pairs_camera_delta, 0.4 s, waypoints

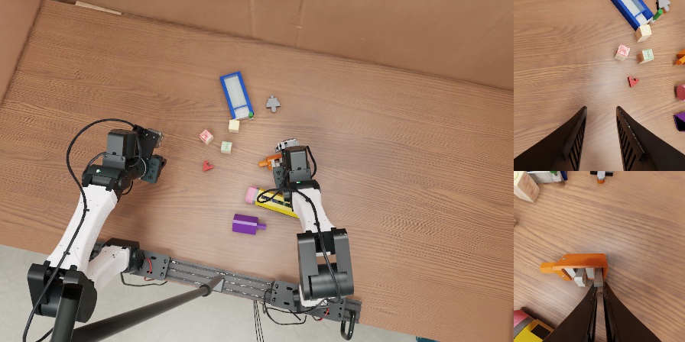R 91 -10 1174, -10 -26 96, 98 -21 4, 9. L -275 -29 1080, 24 -19 95, 93 33 -17, 37. Camera 1172, 0 -24 -97

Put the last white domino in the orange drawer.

R: position x=+3 y=+1 z=+1 rotation rx=-0.1 ry=+0.1 rz=+0.1 grip=-6 | L: position x=+0 y=+0 z=+0 grip=+1
